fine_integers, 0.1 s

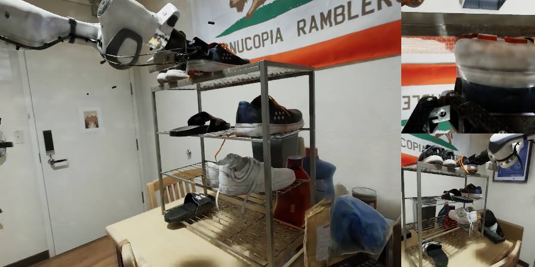R 658 -75 689, 95 0 -30, 0 100 0, 77. Camera 84 -655 524, 68 73 -12, 73 -68 -7
65790,-7524,68855,2,18783,-1,7716

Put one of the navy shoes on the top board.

65543,-7496,69003,27,18737,48,8820
